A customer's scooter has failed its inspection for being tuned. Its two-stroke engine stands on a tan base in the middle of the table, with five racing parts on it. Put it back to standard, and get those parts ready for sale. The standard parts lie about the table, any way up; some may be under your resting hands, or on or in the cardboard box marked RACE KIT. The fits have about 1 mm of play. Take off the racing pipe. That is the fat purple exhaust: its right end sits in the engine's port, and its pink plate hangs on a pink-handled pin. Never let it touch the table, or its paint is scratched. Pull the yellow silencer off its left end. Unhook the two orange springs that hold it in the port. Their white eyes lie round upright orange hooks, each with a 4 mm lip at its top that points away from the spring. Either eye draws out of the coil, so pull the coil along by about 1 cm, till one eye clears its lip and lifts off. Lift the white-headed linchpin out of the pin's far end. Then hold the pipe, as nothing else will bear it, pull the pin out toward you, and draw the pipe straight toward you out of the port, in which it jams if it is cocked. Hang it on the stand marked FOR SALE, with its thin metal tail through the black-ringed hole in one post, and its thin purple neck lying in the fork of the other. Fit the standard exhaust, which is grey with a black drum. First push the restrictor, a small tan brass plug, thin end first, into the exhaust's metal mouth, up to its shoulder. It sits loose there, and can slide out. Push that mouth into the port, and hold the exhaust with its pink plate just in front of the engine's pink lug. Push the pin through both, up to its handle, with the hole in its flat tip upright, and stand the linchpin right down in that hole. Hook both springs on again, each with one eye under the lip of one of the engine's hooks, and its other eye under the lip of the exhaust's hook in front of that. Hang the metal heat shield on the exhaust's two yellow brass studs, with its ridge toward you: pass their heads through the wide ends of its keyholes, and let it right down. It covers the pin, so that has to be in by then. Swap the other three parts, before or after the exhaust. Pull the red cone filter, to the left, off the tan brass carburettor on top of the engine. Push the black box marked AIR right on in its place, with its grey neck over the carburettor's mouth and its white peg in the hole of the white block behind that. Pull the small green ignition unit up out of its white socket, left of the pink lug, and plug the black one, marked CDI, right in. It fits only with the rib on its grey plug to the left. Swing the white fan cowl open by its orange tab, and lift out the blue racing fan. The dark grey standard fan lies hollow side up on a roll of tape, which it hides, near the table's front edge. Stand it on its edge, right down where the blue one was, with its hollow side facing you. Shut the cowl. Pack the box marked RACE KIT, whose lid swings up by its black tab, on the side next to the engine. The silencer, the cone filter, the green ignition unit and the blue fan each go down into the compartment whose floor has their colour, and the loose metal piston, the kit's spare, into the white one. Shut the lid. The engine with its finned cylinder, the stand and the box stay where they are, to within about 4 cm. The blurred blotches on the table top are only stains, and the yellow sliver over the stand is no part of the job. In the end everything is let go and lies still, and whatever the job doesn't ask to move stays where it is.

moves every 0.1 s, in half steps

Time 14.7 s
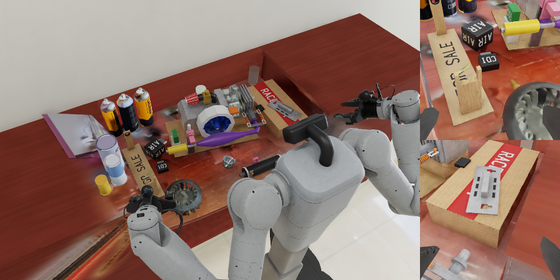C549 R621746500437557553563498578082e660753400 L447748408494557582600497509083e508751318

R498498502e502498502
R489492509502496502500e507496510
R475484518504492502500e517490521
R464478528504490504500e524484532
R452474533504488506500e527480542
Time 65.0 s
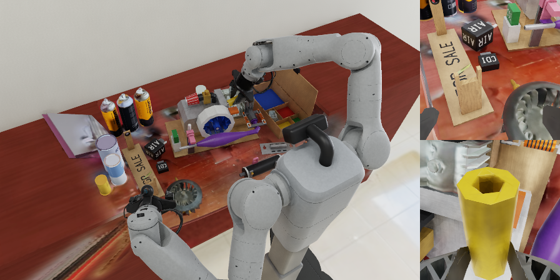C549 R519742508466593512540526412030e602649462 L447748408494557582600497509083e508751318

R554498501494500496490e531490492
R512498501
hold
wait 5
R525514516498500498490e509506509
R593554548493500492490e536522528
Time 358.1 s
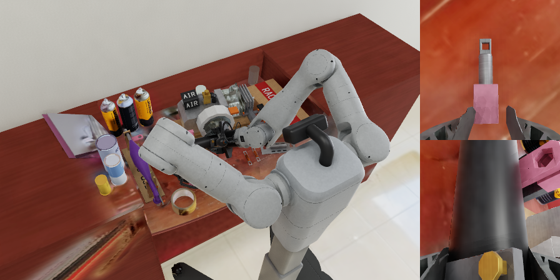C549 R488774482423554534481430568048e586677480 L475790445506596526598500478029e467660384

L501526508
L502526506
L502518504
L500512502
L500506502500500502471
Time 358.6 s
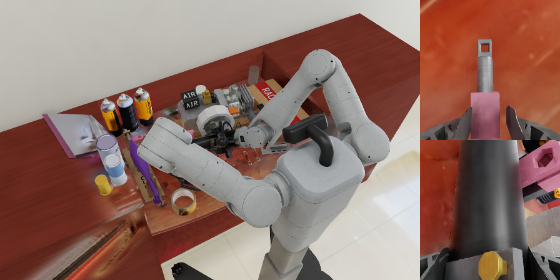C549 R488774482423554534481430568048e586677480 L475795446506596526598500478024e466663387

L500502502500500502471
L502500502500500500481
L502500500500500500481
L500500500500500500481
L500478500
L500456500
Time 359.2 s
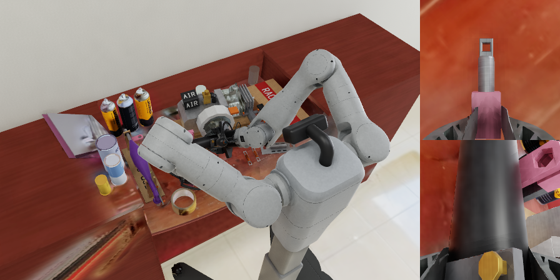C549 R488774482423554534481430568048e586677480 L475793445506596526598500478020e467661386

L500446506
L500448508
L503434516502494500490
L504420524502490500490
L506404534504488502490
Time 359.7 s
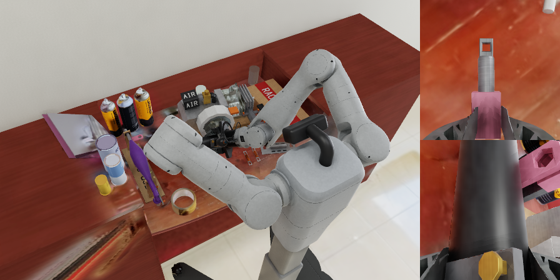C549 R488774482423554534481430568048e586677480 L476777448505596526599500484020e473653379

L506398536504488502490
L506394536504488502490
L502394538504486502490
L500434526504494502490
L497474512
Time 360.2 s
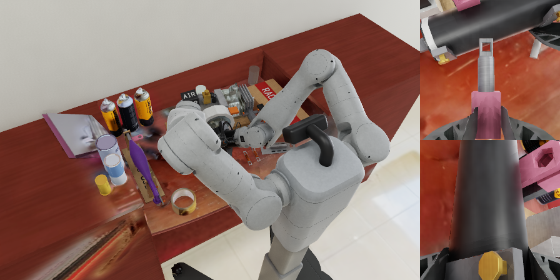C549 R488774482423554534481430568048e586677480 L477756455502596528600500493020e482645373

hold
hold
hold
L502502506502496500490e498500502
L503504520504490500490e493504510
L508510533506484500490e487510519
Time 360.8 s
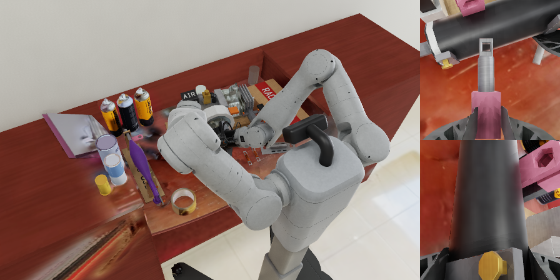C549 R488774482423554534481430568048e586677480 L477756458499595530600501498020e481646374

L510516539506478498490e480516527
L510520537504472498490e476520531
L508522527502468498490e476522531
L511524515498472496490e478522527
L510522505494478498490e481520523
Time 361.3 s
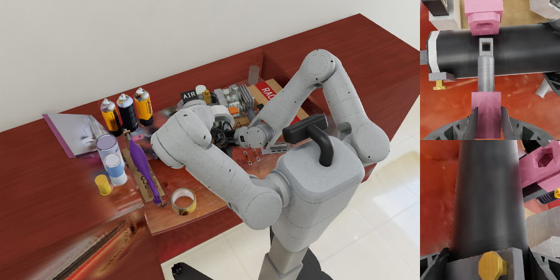C549 R488774482423554534481430568048e586677480 L478761464492595530597501523020e477650380

L508514502496486498490e487514515
L506506502500494498490e494506506
hold
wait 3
L502500502
L500502504
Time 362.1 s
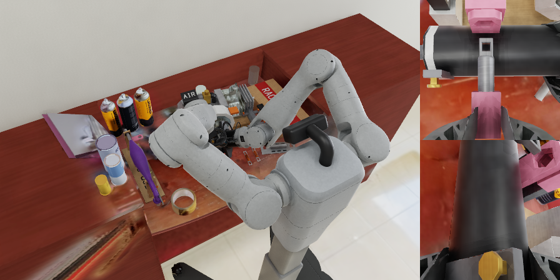C549 R488774482423554534481430568048e586677480 L479762464491595529596500528020e475651382

R500498502 L500502506
R500496502 L498500508498498500490
L498500508
L498500506
L498500504e492508501
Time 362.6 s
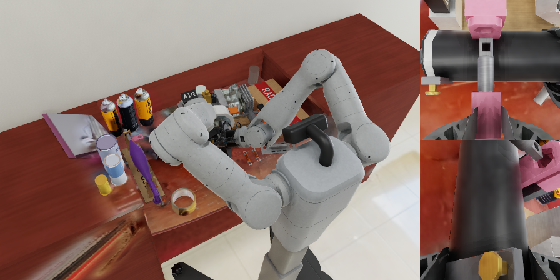C549 R488774482423554534481430568048e586677480 L479762466491596528596500529020e475651384

L498500506e490510501
L500500506
L498500506
L498500506
L498500506
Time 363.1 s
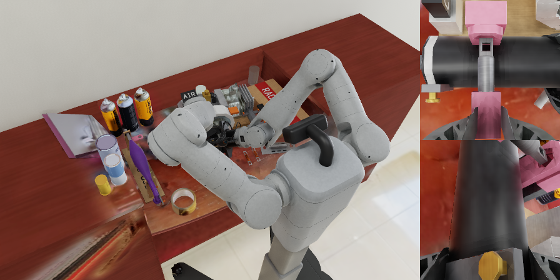C549 R488774482423554534481430568048e586677480 L479762467491596528596500529020e474653384

L498500506
L498500506
L500500506
L500500506e492508501
L500500506e490510501
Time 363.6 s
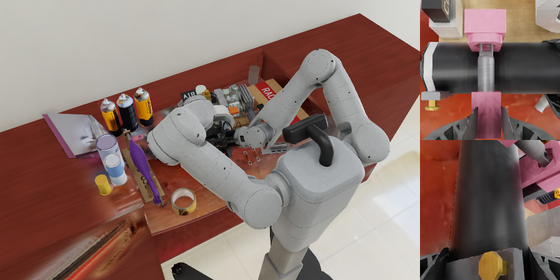C549 R488774482423554534481430568048e586677480 L478762469491596528596501529020e474653385

L498502506
L498500506
L498500506
L498500506
L498500506
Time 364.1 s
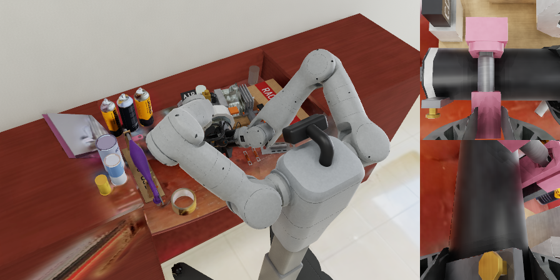C549 R488774482423554534481430568048e586677480 L478762470491596528596500529020e473654386

L500500506
L500500506
L500500506e492508501
L500500506e492510501
L500500506
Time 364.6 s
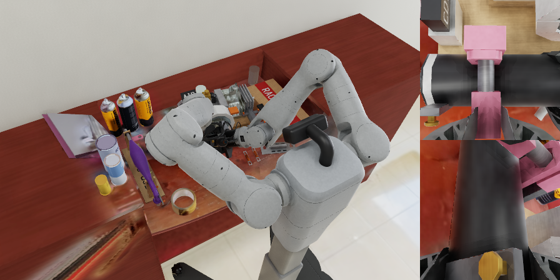C549 R488774482423554534481430568048e586677480 L477762471491596528596500529020e472655387

L498500506
L498500506
L498500506
L498500506
L500500506
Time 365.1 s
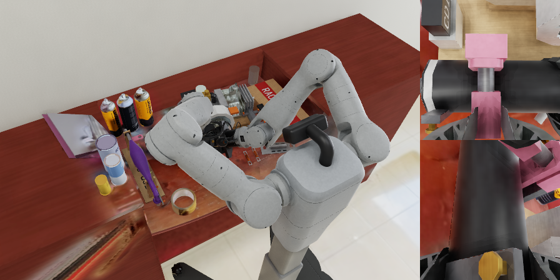C549 R488774482423554534481430568048e586677480 L477762473491596528596500529020e472656388

L500500506
L498502506e492508501
L498502506e492510501
L500502506
L500500504
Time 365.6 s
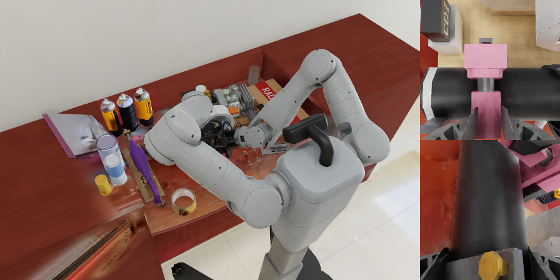C549 R488774482423554534481430568048e586677480 L477762474491595528596500529020e471657388

L498500504
L498500506
L500502506
L500502504
L500500504
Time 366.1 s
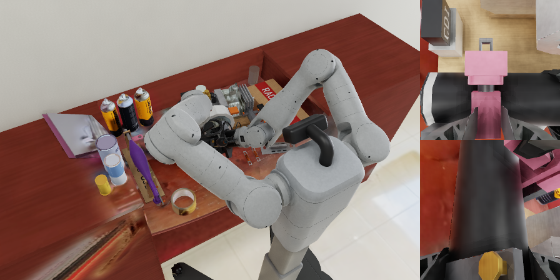C549 R488774482423554534481430568048e586677480 L476762475491595528596500529020e471657389

L498500506
L500500506e492510503
L500502504e490510499
L500502504
L498502504
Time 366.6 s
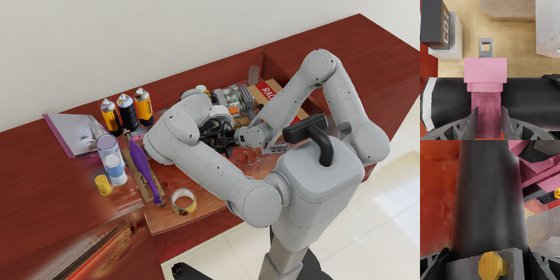C549 R488774482423554534481430568048e586677480 L476762476491596528596501529020e470659390

L498502506
R500500500 L500500500
hold
L500498500
hold
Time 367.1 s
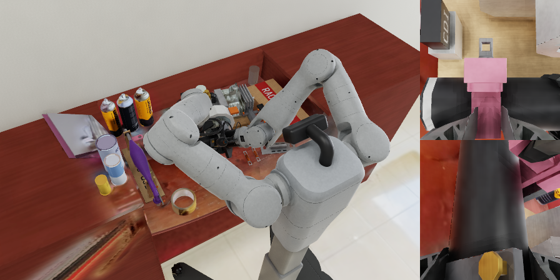C549 R488774482423554534481430568048e586677480 L476762476491596528596501529020e470659390

hold
L500500500500500500514
L500500500500500500514
L500500500500500500512
hold
hold
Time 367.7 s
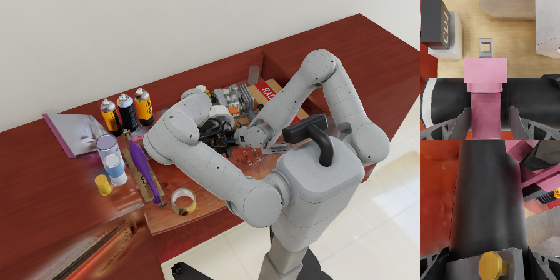C549 R488774482423554534481430568048e586677480 L476762476491596528596501529032e470659389

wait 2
L502478494
L503456488
L500448492
L500452496
L500472498
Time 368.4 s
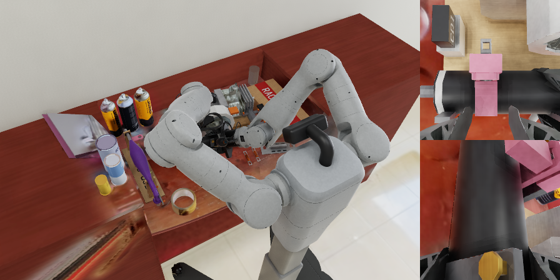C549 R488774482423554534481430568048e586677480 L477754474491596527596500529032e471656385

L498488502
hold
hold
R500500500500500500516
R500500500500500500516
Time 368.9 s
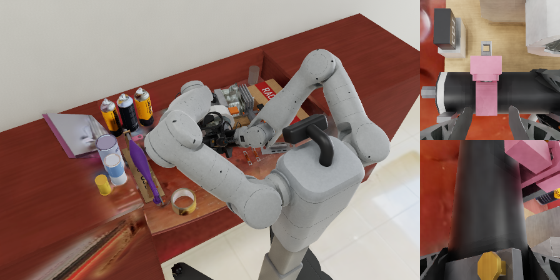C549 R487773483423554534481429568056e586677480 L476752474491596528596500529032e472655385

R500500500500500500514
R502506494
R502508492
R502506494
R502506494
R533484480
R564464466
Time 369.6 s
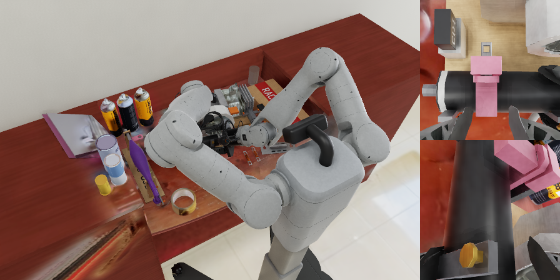C549 R491770481423553534481429568063e589674479 L476752475491596528596500529032e472655385

R556458471
R531464484
R526462496
R534456504
R551442515
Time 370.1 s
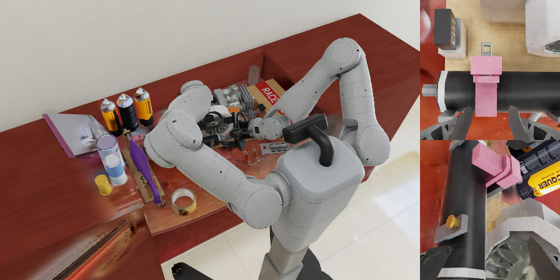C549 R500758481423553534481429568063e602665476 L476752475491596528596500529032e472655385

R563430522
R541456515
R514488503
R504510492
R504510492
R504508492
R502508492
R502508494
R502508494
R502508494
R502508494
R502508494
R502508494
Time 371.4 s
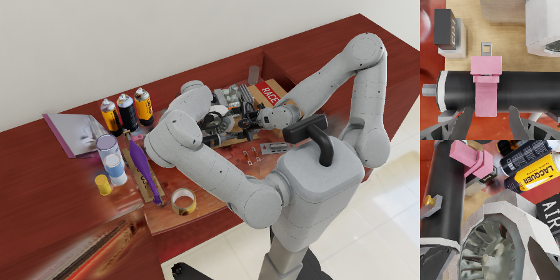C549 R507750483423553535481429568063e614659473 L476752475491596528596500529032e472655385

R502506496
R502504496
R502502498
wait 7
R496504496500498500500e496500500
R487510485500488496500e486498499
R478520471500476492500e474492494
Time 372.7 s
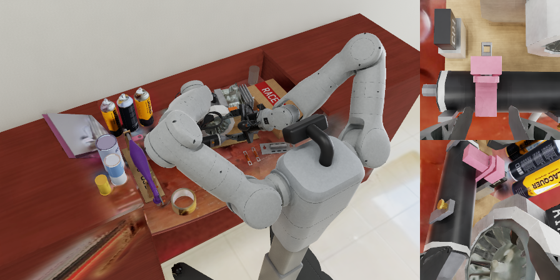C549 R505752480422556529475430567063e611658472 L476752475491596528596500529032e472655385

R474530462503466486500e462488492
R477542454505456480500e451486487
R485552449508450474500e443486482
R503564452510444467500e439486478
R525572457513440459500e435488476
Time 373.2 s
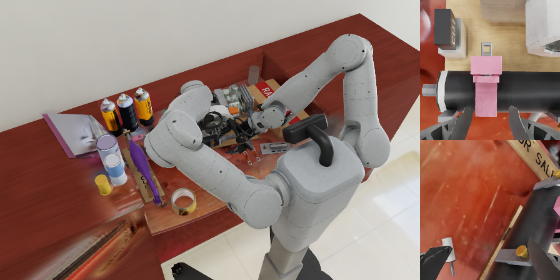C549 R504766466432573497433439542063e598655468 L476752475491596528596500529032e472655385

R548574477517440453500e436490472
R566572496521442447500e436492470
R581562521525446445500e440494468
R584546539525450447500e446496469
R581530553525456451500e452500471
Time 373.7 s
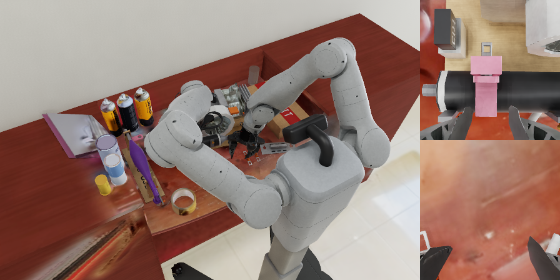C549 R525783468480597491403479490063e584654461 L476752475491596528596500529032e472655385

R569516556525464459500e461500476
R549504549520474469500e471500480
R528500532511486483500e483500487
R507498514504496494500e492500494
R502498504
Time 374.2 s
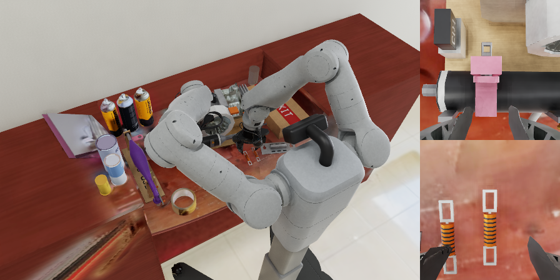C549 R534784476499600500404500473063e578654458 L476752475491596528596500529032e472655384

hold
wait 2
L498504498500502500500e500500498
L495512492504506504500e499500490
L493524480508512506500e495500478
L504534470512518507500e494500468
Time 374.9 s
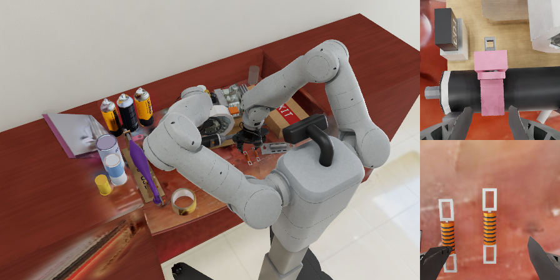C549 R534784477499600500404500473063e578654458 L475755473490594531597503524032e471655383

L514536467512524505500e494500464
L530536462512528501500e494500464
L538530464512526499500e496502466
L540524466508524497500e496502472
L529514480504516498500e497502482
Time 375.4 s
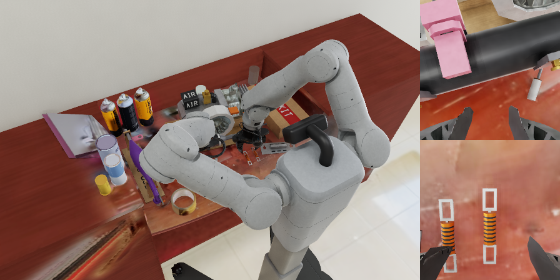C549 R534784477499600500404500473063e578654457 L483763465498590543600503500032e470656375

L513504491e499500492
L504500498
hold
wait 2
L502502502502500498500e496504498
L500512506506504498500e490512501
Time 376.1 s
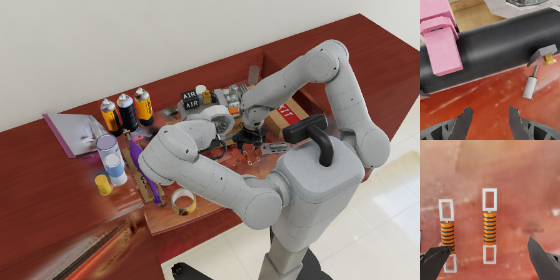C549 R534784477499600500404500473063e578654457 L484764465499589545600503498032e469657374

L499528512510508501500e482522507
L501542512512512499500e473534512
L507552510514516497500e467542512
L514560507516520495500e465550510
L522562501516522495500e465554510
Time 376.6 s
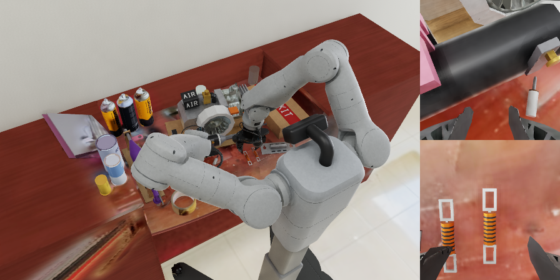C549 R534784477499600500404500473063e578654457 L486773470507581558598504483032e462665376

L529562492514522493500e468554506
L537558484515522491500e472554502
L537552478513520491500e476550499
L538544474511518491500e480542497
L529532478506514492500e486532497
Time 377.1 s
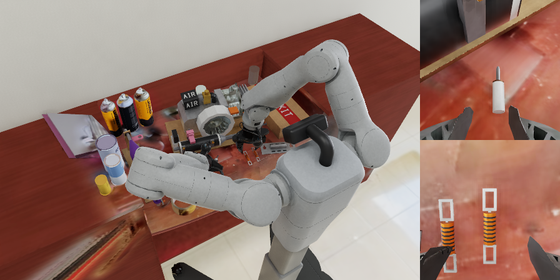C549 R534784477499600500404500473063e578654457 L495784466524572566593501464032e456677376

L519522483502508496500e492520498
L506508494e496508498
hold
hold
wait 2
L503510508500500498492
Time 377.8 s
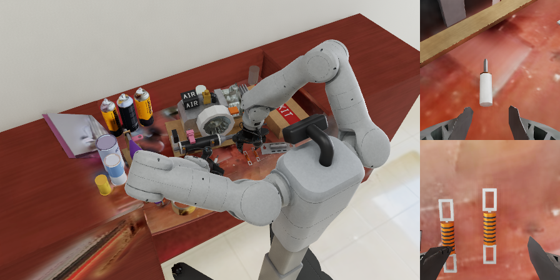C549 R534784477499600500404500473063e578654457 L496786465526571566593501462031e455679376

L507518514500498498492
L507524516500498500495
L509524517
L507520512
L507520512
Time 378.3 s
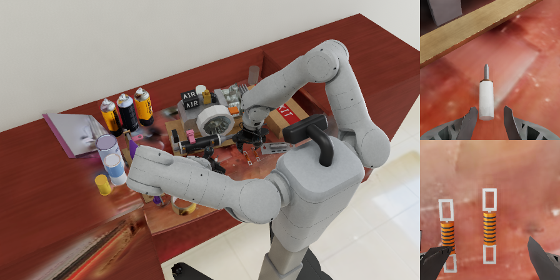C549 R534784477499600500404500473063e578654457 L498791470526570566593500463025e455683383

L507522516
L507522516
L505516508
L504510504
L502506504500500500475
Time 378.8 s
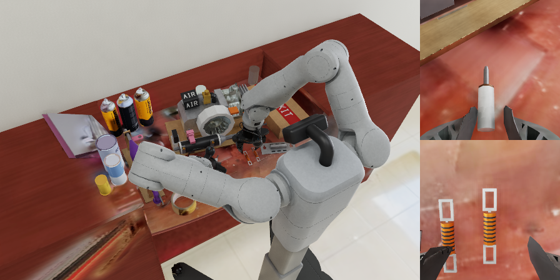C549 R534784477499600500404500473063e578654457 L499794472526570566593500463019e455685387

L502502502500500500475
L500502500500500500488
L500500500500500500490
L500500500498500500490
L500500500498500500490
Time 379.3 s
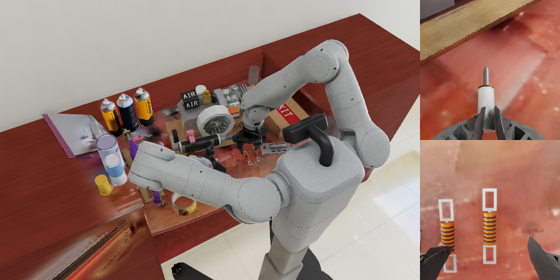C549 R534784477499600500404500473063e578654457 L499794472526570566593500463011e455685388

L500482500
L500462500
L502452500
L500454498
L509452483
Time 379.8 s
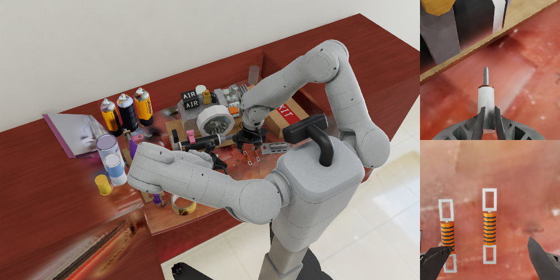C549 R534784477499600500404500473063e578654457 L500786471526571565593500463011e456680381

L516446471
L523436457
L525428453504500500490
L516452475
L502478498
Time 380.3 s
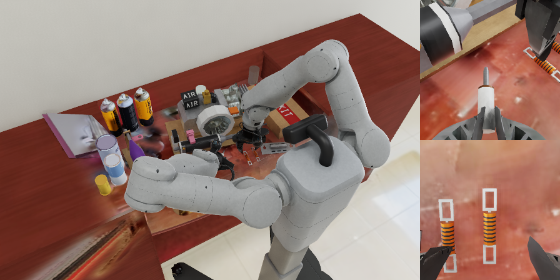C549 R534784477499600500404500473063e578654457 L505773463527570566593500463011e457675367

L498496500
hold
hold
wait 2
L502498500500504504490e502494504
L506492504501514510490e505486510
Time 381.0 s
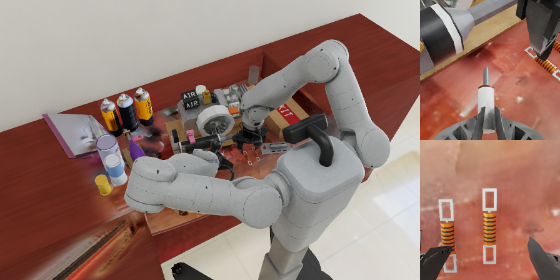C549 R534784477499600500404500473063e578654457 L505773462527571566592502461011e458674367

L511484509505528520490e511474519
L513480511506540530490e518462525
L513478509506552538490e526452532
L510480507505558548490e534444534
L500482504502562558490e542440537
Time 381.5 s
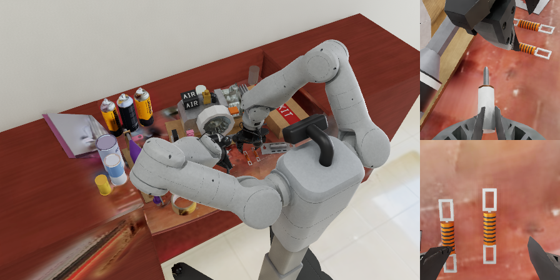C549 R534784477499600500404500473063e578654457 L508769463529578556562530427011e463664373

L488484501500566564490e552436537
L470482504498566570490e560434538
L453478509495562576490e568436536
L441466518495556580490e572440535
L434454526497552582490e576444531
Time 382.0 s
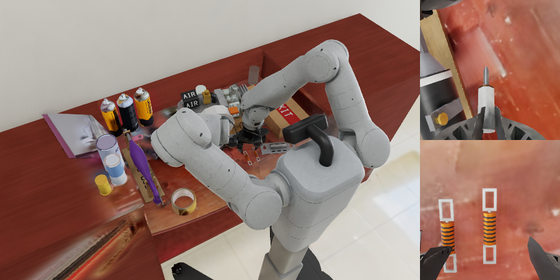C549 R534784477499600500404500473063e578654457 L498764464499590543487542410011e478649382

L434442534497546580490e576450527
L435432540499538576490e577458523
L445426547502534570490e571466520
L459426544502528562490e565474516
L473434540503520550490e555480513
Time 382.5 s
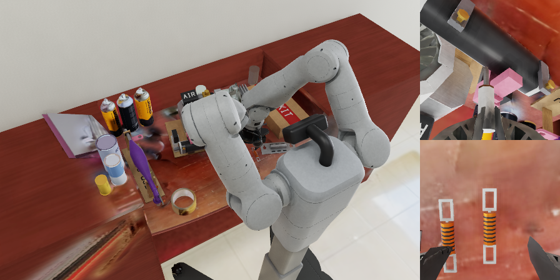C549 R534784477499600500404500473063e578654457 L483747474460577549440518422011e495640387

L482448531504514536490e542486509
L491468519503508520490e526492504
L498486508500504508490e512496501
L500494504
hold
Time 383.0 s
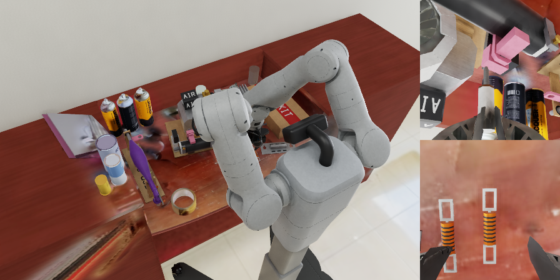C549 R534784477499600500404500473063e578654457 L481741477453571552434511425011e499639389

hold
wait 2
L489506513500502504490e493506518
L463524540499506512490e473524548
L444548555497510518490e457542573
L453552541495506514490e462542564
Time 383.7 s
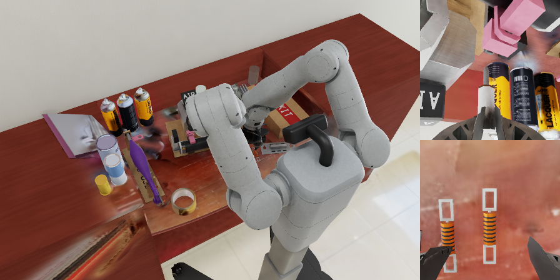C549 R534784477499600500404500473063e578654457 L474745486449566555429504429011e495642396

L477534515496500504490e478524533
L496514502
L498504498
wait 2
L500504500
L500506500
L498508500
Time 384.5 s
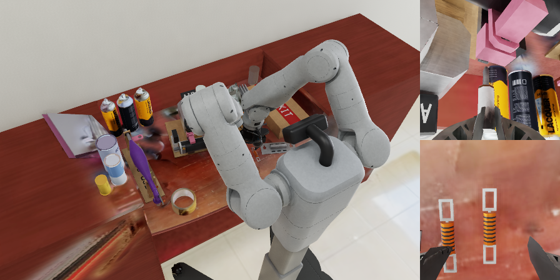C549 R534784477499600500404500473063e578654457 L472748487448567554429502429011e493645400

L498508500500502500490
L498508500
L498506500
L500508498
L500508500
